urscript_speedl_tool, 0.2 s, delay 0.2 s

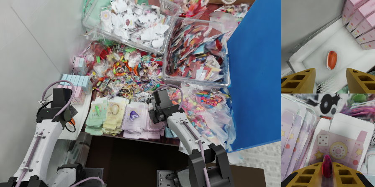R 95 838 257, -14 95 28, 94 3 35, 12. L -341 773 232, -40 88 28, 66 6 75, 41. Camera 914, 2 91 40, 100 -2 0

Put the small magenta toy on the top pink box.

speedl(in_tool([-0.001, -0.001, -0.002, 0.00, 0.00, 0.00]), a=5) # right
rq_move(233) # right
speedl(in_tool([0.000, 0.000, 0.000, 0.00, 0.00, 0.00]), a=5) # left
rq_move(142) # left
